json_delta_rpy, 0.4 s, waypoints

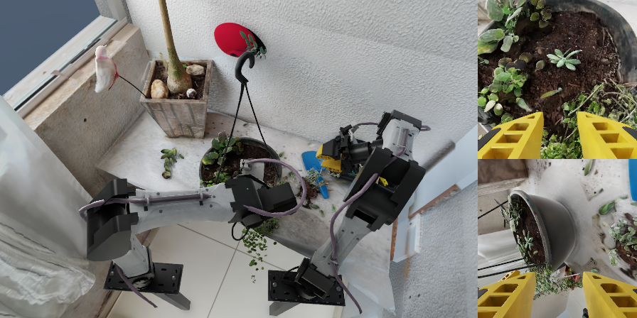R 330 -270 167, 15 79 -59, -12 -58 -81, 39. L 218 -48 163, 69 7 -72, 2 -100 -8, 29. Camera -134 -42 861, 54 3 -84, 6 -100 1

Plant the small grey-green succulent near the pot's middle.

{"right": {"position": {"x": 0.0, "y": 0.0, "z": -0.2}}, "left": {"position": {"x": 0.0, "y": -8.0, "z": 13.9}, "rotation": {"roll": -2.2, "pitch": -2.1, "yaw": 0.5}, "grip": 0.32}}
